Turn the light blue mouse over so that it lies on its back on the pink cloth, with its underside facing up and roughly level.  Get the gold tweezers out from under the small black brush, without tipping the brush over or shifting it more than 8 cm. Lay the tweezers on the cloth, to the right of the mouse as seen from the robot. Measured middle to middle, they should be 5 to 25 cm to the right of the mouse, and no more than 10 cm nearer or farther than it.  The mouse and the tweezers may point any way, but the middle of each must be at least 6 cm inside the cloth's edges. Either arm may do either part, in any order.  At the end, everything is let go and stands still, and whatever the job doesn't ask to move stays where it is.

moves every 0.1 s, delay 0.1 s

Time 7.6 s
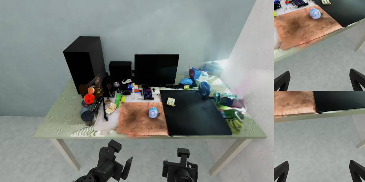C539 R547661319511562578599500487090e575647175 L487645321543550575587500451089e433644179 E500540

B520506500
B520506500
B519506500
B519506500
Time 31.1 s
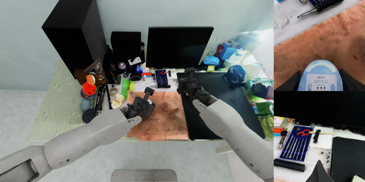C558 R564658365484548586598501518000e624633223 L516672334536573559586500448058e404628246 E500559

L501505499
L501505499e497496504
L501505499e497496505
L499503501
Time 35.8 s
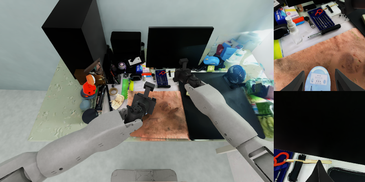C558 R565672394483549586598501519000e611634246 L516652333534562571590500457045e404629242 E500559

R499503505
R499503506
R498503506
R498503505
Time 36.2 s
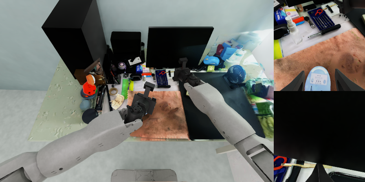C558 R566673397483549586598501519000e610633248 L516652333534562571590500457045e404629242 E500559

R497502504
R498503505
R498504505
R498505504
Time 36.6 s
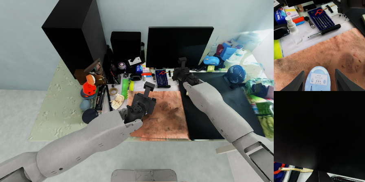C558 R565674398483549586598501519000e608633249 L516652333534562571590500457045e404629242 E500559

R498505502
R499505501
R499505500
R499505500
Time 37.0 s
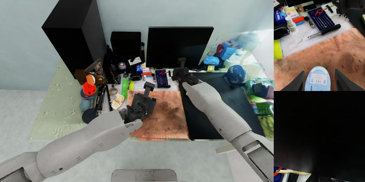C558 R565676399483548586598501519000e607633250 L516652333534562571590500457045e404629242 E500559

R498505500
R498505500
R499505500
R499506499
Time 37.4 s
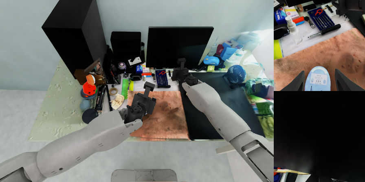C558 R565676399483548586598501519000e607634250 L516652333534562571590500457045e404629242 E500559

R499508498
R499508498
R499509498
R499510497
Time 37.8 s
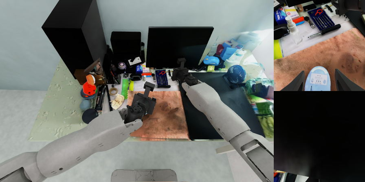C558 R565676400483547587598501519000e606634251 L516652333534562571590500457045e404629242 E500559

R499510497
R499512497
R499511496
R500500500500500500500
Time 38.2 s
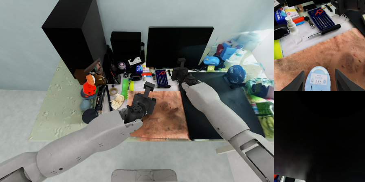C558 R565677401483546587598501519000e606634251 L516652333534562571590500457045e404629242 E500559

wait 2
R500502499
R500502499
R500503499
R500503499
R500503499
R500502500
R501507497500506500500
R503507494500512500500
R501508490499514500500
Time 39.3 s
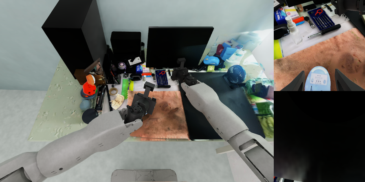C558 R566676401490545589599500511000e604635250 L516652333534562571590500457045e404629242 E500559

R499508487498513501500
R498508487498513501500
R497509487498513501500
R496509487498513501500
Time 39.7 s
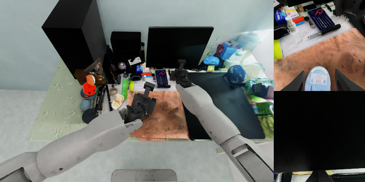C558 R568676398510545589599501488000e595639247 L516652333534562571590500457045e404629242 E500559

R497509487498513501500
R496510487498513501500
R497510487498513501500
R496510487498513501500
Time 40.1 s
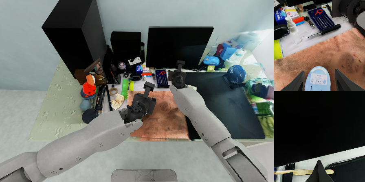C558 R568676395525544586596501471000e587641246 L516652333534562571590500457045e404629242 E500559

R497511487498513501500
R497511487498513501500e462508492
R498511487498513501500e458507492
R494513488497509502500
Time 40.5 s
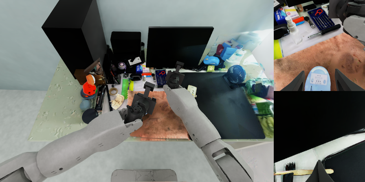C558 R570676392542544580588501453000e578643245 L516652333534562571590500457045e404629242 E500559

R492512492497502502500
R496512495
R502512495
R500500500500500500500
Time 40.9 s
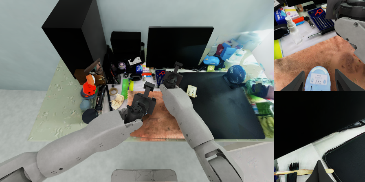C558 R567677392543545579587502451000e572644245 L516652333534562571590500457045e404629242 E500559

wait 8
R500497500
R500493500
R500490500
R500487501e484502495
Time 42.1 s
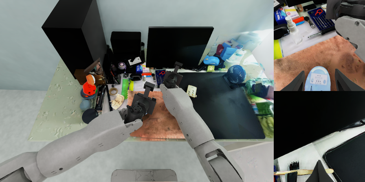C558 R566676391542546578588502452000e572644244 L516652333534562571590500457045e404629242 E500559

R502489499501495499514e490504489 Le504505493
R497492497501490501506 Le505506492
R497494495501484500500 L501501498
R509494495501484498500
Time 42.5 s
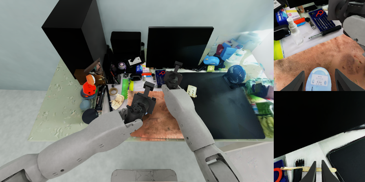C558 R562675390529547583594503466002e574645240 L517652333534562571590500457045e405630240 E500559

R516492497502484497506 L499499501
R512491500502483498506
R507491501502483499506
R506491501502483498500e533493498 Le505505493
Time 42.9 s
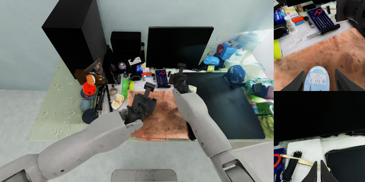C558 R566675389505546589600503493007e591644236 L516652333534562571590500457045e407631240 E500559

R506492501502483498505 L508500512501499500495e517510500
R506492501502483498500 L520500521501499500495
R506492502502485498500 L528500527501499499490
R507491504502487498500 L528494531502499499490
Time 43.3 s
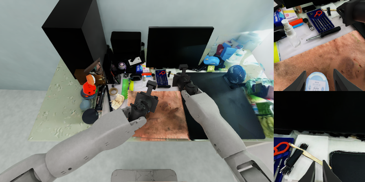C558 R566676387486547587599502515011e601641235 L522653338533562571591500458036e413634242 E500559

R506487507503489499500 L524494529502499499492
R505488507503489499505 L524496529502499499490e533508516
R504490505502488499505 L525498529502499500490e535508515
R505491505502488498500 L524498527501498499494
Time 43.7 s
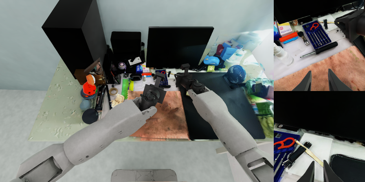C558 R566675387470547583595503532015e609637237 L531652350532559574592501460020e424636250 E500559

R506490506503489498500 L524499527501499499490
R505489507503488499500 L523501531502499499495
R504490506503488499500 L520503530502498500495
R505489506503489499505 L518507530
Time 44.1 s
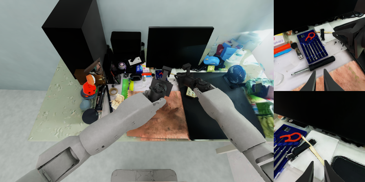C558 R566675387456546577587503548015e616633241 L540654360531558575592500462012e435637256 E500559

R504489506502488499506 L519511530
R503490506502488498500 L516512529
R504490507503489498500 L512513529e523497513
R503489507503488499500 L512516528e523497512
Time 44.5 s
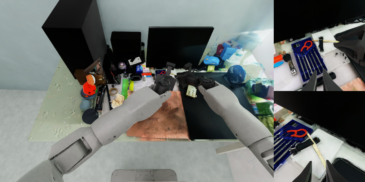C558 R566675386442546567576503564020e620629245 L547660372531558575592501461009e445635263 E500559

R503490506503489499500 L511517525
R503490507503494499500 L507509517
R502490506503495499505 L505505515501500500495
R499493503502493499505 L505507514501500500495
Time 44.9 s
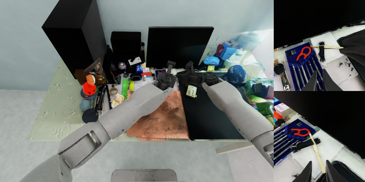C558 R567674387436545562571503571023e621626249 L550664378532558575592500462004e450634266 E500559

R500494504502494499500 L505510513500500501496
R502491506503496499500 L505507511
R501490506503496499500 L504503510
R500492504502496499500 L503502509
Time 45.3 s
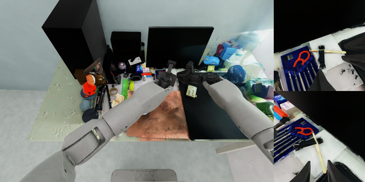C558 R567674387432546557565502576025e622625251 L551668382531558575592500462000e453633268 E500559

R500493504502497499500 L502503508500500500505
R500492504502497499500 L503504507
R500493504502496499500 L502504507
R500493505502497499500 L503502506
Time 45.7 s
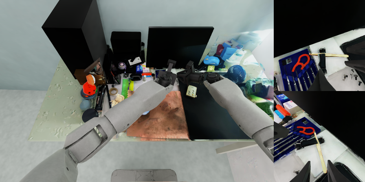C558 R567675386430546554562503578025e622624252 L552670384531558575592500462000e455632269 E500559

R500492506 L502500504
R499492504 L501499502
R498493503
R498493503
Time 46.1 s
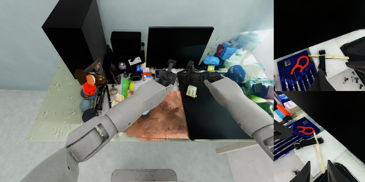C558 R567674387430546554562502578025e622624253 L552670385531558575592500462000e456632270 E500559

R499494503
R500496502
R499497501
hold
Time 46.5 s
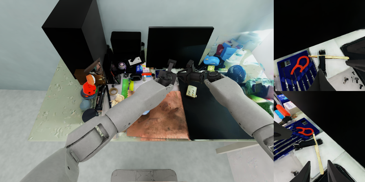C558 R567673387430546554562501579025e622624253 L552670385531558575592500462000e456632270 E500559

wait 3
R498501501
R496502503501499501500
R495503505
R494503505
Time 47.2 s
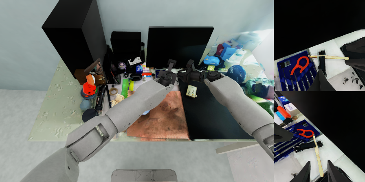C558 R567673389429545554561500579025e621624254 L552670385531558575592500462000e456632270 E500559

R492504503
R492504503500499500500
R494504504
R495502504
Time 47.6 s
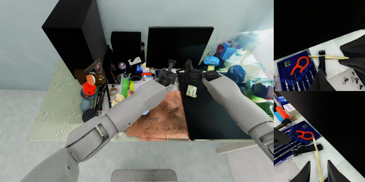C558 R564674390429545554560500580025e619624256 L552670385531558575592500462000e456632270 E500559

R495503504500499501500
R495504503
R496506502
R496505500
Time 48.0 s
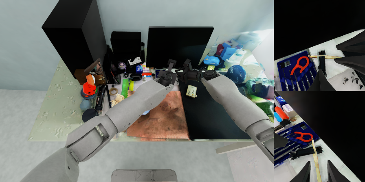C558 R563675391428544553559500580025e618624258 L552670385531558575592500462000e456632270 E500559

R498505500
R499505500
R499506500
R498506500
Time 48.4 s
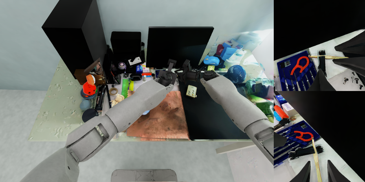C558 R563676391428544553559500580025e617624258 L552670385531558575592500462000e456632270 E500559

R498505500
R498505499
R499505500
R499506500
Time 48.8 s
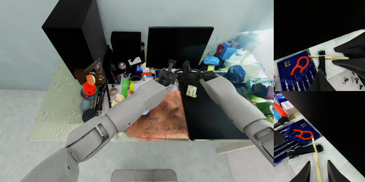C558 R563677391428544553559500581025e616624258 L552670385531558575592500462000e456632270 E500559

R499505499
R499505498
R499505498
R499504499
R499504499
R499504499
R499503499
R500500500
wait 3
R500502499
R501504499
R501504499500500500495
R501504499500500500495
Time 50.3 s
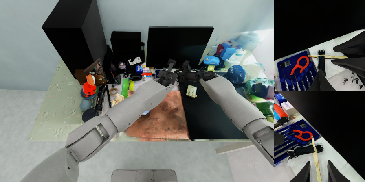C558 R563677392427543553559500581023e616624259 L552670385531558575592500462000e456632270 E500559

R501504499500500500495
R502503500500501500495
R503504500500501499495
R503504500500501499495
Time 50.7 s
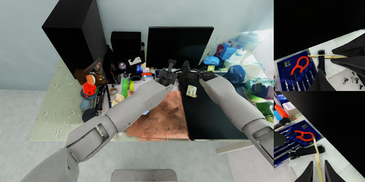C558 R562677391427543553558500581015e615625259 L552670385531558575592500462000e456632270 E500559

R503503500499501499495
R504503500499501499495
R504504500499501499495
R504504500500501499495
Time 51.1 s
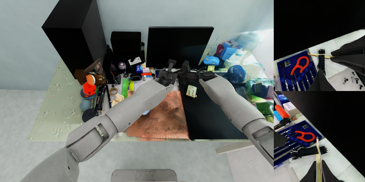C558 R562677391426543552558500581006e615625259 L552670385531558575592500462000e456632270 E500559

R505503501500501499495
R505503501500501499495
R504503500500501499495
R504503500500501499507
R503503500
R503503500
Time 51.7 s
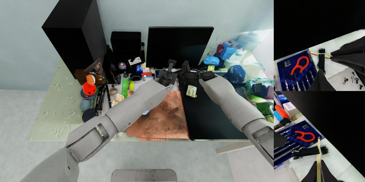C558 R562677391427543553558500581006e615625259 L552670385531558575592500462000e456632270 E500559

R503503500
R503503500
R503503500
R503503500
R503503500
R503503500
R503503500
R503503500
R503503500
R503503500 L501501502
R503503500 L503502504
R503503500 L504501506
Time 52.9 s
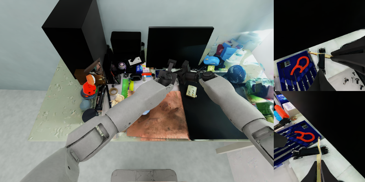C558 R562677391427543553558500581006e615625259 L553670385531558575592500462000e457631271 E500559

R503503500 L505500507
R503503500 L505500506
R503503500 L505501505
R503503500 L505502505
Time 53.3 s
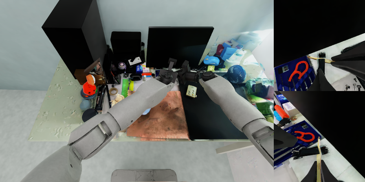C558 R562677391427543553558500581006e615625259 L554671388531558575592500462000e459630272 E500559

R503503500 L505502504
R503503500 L504501505
R503503500 L505501506
R503503500 L504502506
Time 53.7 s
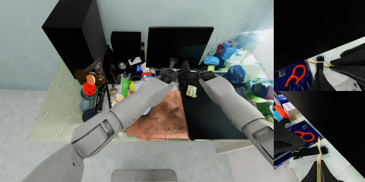C558 R562677391427543553558500581006e615625259 L556672390531558575592500462000e462629273 E500559

R504503500 L504502504
R503503500 L504503503
R503503500 L502504501
R503503500 L501504500
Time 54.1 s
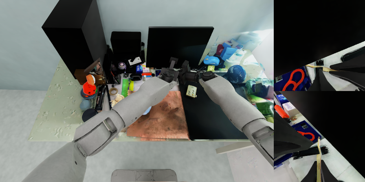C558 R562677391427543553558500581006e615625259 L557673391531558575592500462000e463629274 E500559

R503503500 L500504500
R503503500 L500505500
R504503500 L501505500
R503503500 L501505499
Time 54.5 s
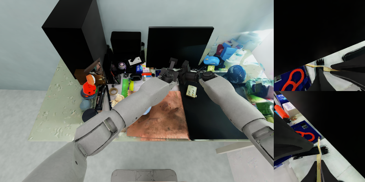C558 R562677391427543553558500581006e615625259 L557674392531558575592500462000e464629274 E500559

R503503500 L501505499
R503503500 L501505499
R504503500 L501506499
R504503500 L500507498
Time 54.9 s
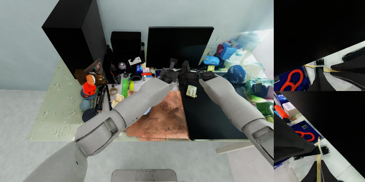C558 R562677391427543553558500581006e615625259 L557675392531557576592500462000e464629274 E500559

R503503500 L499508498
R503503500 L499508498
R503503500 L499508498
R503503500 L500500500500500500500
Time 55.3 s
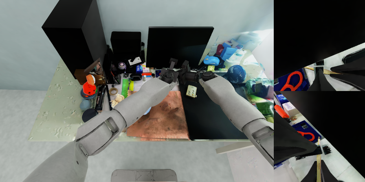C558 R562677391427543553558500581006e615625259 L557675393532556576592500462000e464628274 E500559

R503503500
R503503500
R503503500 L500502499
R505501498 L500502499
R507499497
R510498495
R513496492499500500500
